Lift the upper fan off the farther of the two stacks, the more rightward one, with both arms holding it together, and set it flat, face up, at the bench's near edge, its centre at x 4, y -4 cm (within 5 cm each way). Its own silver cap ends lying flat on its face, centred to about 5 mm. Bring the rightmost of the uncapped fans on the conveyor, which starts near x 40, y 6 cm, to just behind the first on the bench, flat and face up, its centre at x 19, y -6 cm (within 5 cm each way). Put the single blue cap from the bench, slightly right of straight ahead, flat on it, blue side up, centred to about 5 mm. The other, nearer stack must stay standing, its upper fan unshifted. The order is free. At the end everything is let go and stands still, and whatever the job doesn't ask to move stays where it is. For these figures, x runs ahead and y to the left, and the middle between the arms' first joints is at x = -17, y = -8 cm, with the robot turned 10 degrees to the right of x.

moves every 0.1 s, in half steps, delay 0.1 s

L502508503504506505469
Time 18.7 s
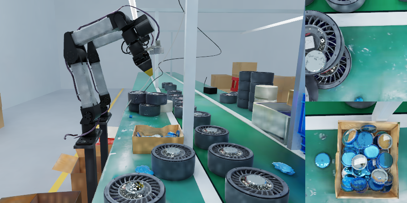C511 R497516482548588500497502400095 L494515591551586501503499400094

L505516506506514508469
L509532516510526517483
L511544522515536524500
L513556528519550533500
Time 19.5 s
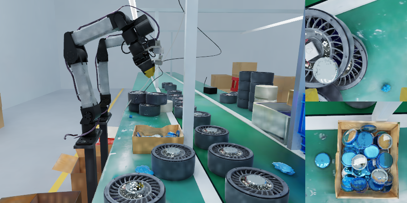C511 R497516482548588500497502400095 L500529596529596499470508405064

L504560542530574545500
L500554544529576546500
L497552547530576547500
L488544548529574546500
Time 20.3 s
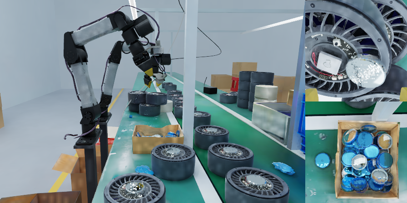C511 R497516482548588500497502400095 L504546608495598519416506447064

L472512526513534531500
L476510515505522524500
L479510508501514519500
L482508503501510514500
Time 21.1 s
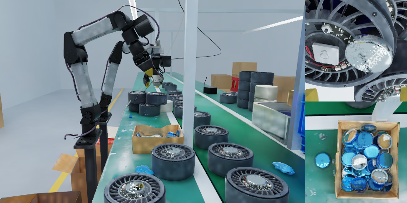C511 R497516482548588500497502400095 L502547611489595528407500463064

L485506496497502510500
L490504497498500507500
L493502498
hold
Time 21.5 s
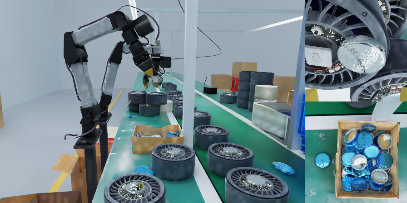C511 R497516482548588500497502400095 L501548611486595527407497464064

hold
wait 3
L498510501498500504500
L497520502497498510500
L495536504493498515500
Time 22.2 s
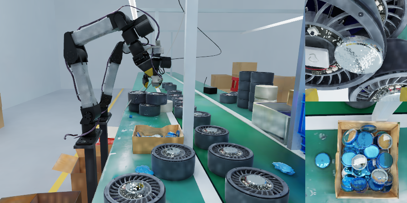C511 R497516482548588500497502400095 L500549611484595527407495464064

L494544505493498518500
L492542506493498518500
L492536506493498515500
L494526505494498512500
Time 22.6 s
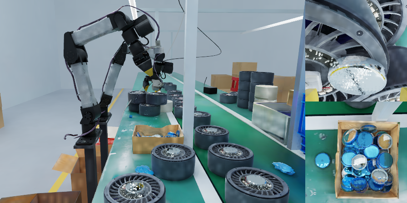C511 R497516482548588500497502400095 L499556612476594524408486463064

L492520503494498509500
L494512502496498505500
L494504499
L494504499
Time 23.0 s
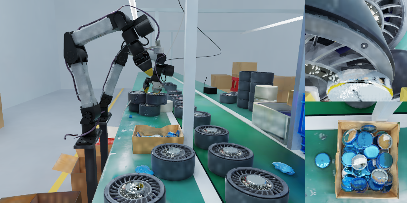C511 R497516482548588500497502400095 L499558612472593523409482463064

L494504499
L494504499
L494506499
L494504499
L494504499
L494504499
L494504499
L494504499498500504477
L494504499498500504477
L496502498497500502487
L499502498498500501495
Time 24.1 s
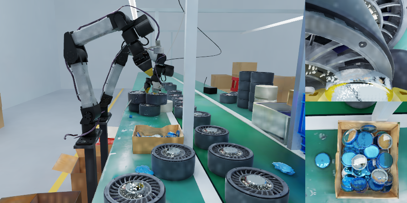C511 R497516482548588500497502400095 L499559612471593523409481463045

L502488499499500496495
L504474499502500489495
L523468508507500480505
L543464518512500469500
L560466528514500462500
L576470536518500457500
L570476531518500460500
L558482525515502467500
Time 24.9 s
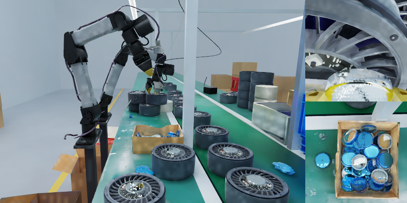C511 R497516482548588500497502400095 L503559615478594525408489462045

L543480518513502473500
L532480513512502479500
L526476511509500481500
L523476511510500483500
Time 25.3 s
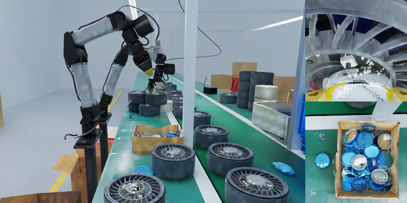C511 R497516482548588500497502400095 L506559616484595527408495462045

L520474510510500483500
L520474510510500483500
L516474508509500486500
L512476506507500490500
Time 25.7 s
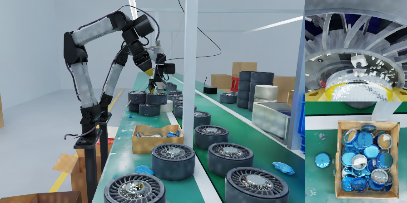C511 R497516482548588500497502400095 L508559617487595528408499462045

L506482505505500494500
L504490502
L506494501
L504494499
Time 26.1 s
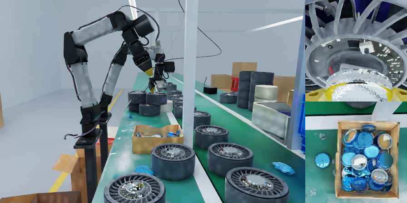C511 R497516482548588500497502400095 L509557617490595530408502462045

L503496500
L503496500
hold
hold
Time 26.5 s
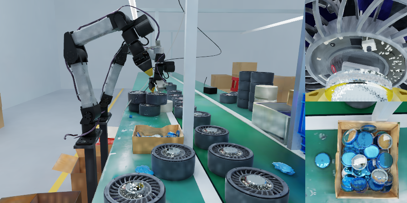C511 R497516482548588500497502400095 L509556618490595531408503462045

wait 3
L501502494498502501500
L503504488
L502508489500504503500
L503512490
L500516493496502505500
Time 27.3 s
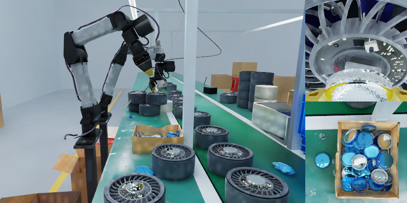C511 R497516482548588500497502400095 L510556617491595531407503463045

L498522497498500507500
L498524497496500508500
L498528497497500510500
L498528497497500510500
L498528497497500510500
L498528497497500510500
L498526497497500510500
L498524497498500507500
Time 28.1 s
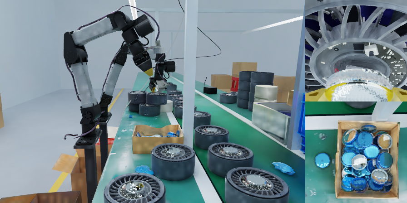C511 R497516482548588500497502400095 L510557617490595531407502463045

L498516497
L498508497
L499506498
L497504500
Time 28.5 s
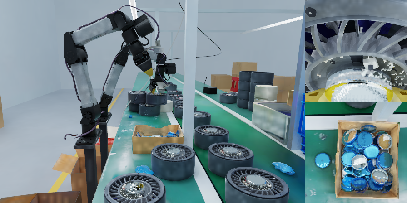C511 R497516482548588500497502400095 L510559616488595530407500463045

hold
hold
hold
hold
L501500502500500500516
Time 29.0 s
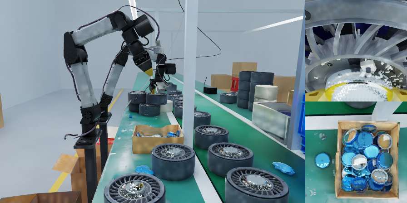C511 R497516482548588500497502400095 L509559616487595530407499463045

L500500500500500500516
R504504519502494499460 L500498500499500498511
R511508539502488496460 L496496498
R519516573505476494460 L496484498499500496500
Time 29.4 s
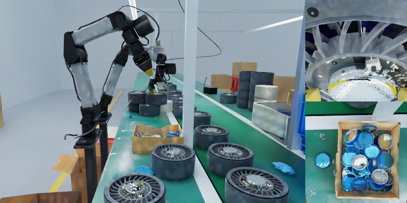C511 R498516483548588501499502400066 L510559617488594531407501463060

R526518595507470490477 L498474497500500493500
R535518626511460484487 L497456492501502487500
R542516648513454481500 L496440488501502482500
R552518668515448477500 L472438479493500473500
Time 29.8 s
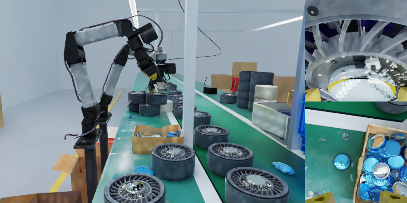C511 R501522500547588512518504402034 L510558617489594531407502463061

R558520676519446476500 L449444468481496467500
R563526680521446477500 L425462459463494463500
R567528682521444477500 L423474460452490458500
R565524686521442477500 L449482468440490452473
